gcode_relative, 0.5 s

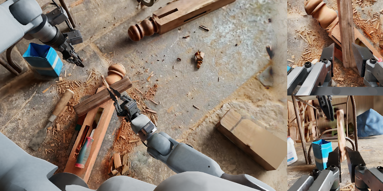R 380 314 284, 51 86 7, 86 -51 -6, 11. L 433 444 337, 3 -34 -94, -70 -68 22, 27. Camera 89 81 1199, 32 10 -94, 30 -95 0

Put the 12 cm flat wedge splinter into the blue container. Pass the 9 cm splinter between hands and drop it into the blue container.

T1 G91 G1 X0.0 Y0.0 Z0.0 A0.0 B0.0 C0.0 S0.0
T2 G91 G1 X-18.4 Y-62.7 Z18.6 A-11.4 B3.1 C13.5 S27.3
